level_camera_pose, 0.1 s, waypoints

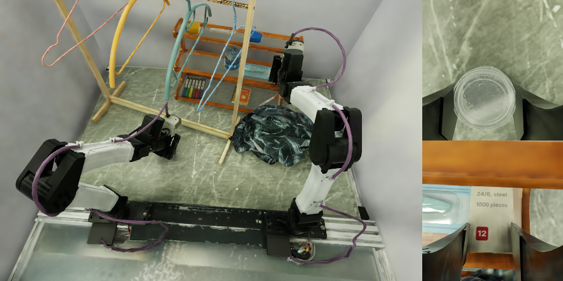R 290 645 713, 16 37 92, 98 -1 -17, 46. L -160 808 457, 32 76 57, 87 0 -49, 57. Camera 841, 1 85 52, 100 -1 0
R572661428516537592598499483046 L460702364532576557587500451057

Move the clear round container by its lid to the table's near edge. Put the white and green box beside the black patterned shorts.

R573662428515538591599500484028 L460698364532576557587500451042
